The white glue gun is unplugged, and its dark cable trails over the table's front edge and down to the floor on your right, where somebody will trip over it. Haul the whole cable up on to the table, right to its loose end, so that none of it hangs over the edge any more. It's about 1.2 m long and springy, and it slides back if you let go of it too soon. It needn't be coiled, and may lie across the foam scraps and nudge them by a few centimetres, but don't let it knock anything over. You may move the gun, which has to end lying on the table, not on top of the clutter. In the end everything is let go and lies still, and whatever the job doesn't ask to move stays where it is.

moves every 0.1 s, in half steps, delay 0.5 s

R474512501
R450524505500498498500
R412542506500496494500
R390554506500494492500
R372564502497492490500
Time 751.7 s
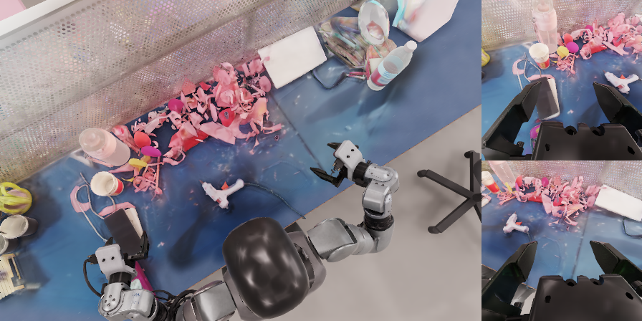C577 R560696294435559547562507578081e592691240 L431696240486558580598497519082e460696187

R359568491494488492500
R363566479494492490500
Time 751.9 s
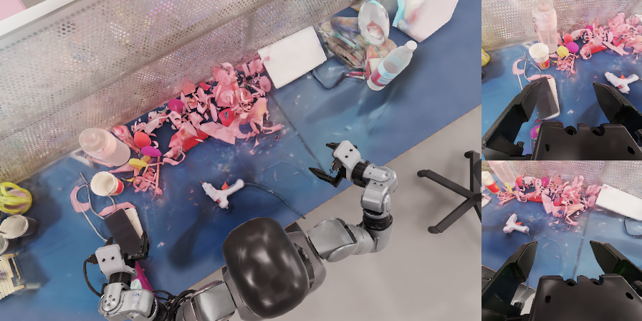C577 R556697294434559546561507579081e591693242 L431696240486558580598497519082e460696187

R374568464491496484500
R383560436487500479500e433516559
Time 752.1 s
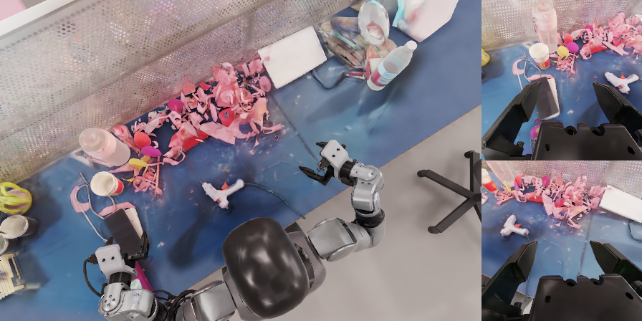C577 R548701297437560549563503578081e589694245 L431696240486558580598497519082e460696187

R382546420483504475500e438498573
R384540392473506475500e426496572
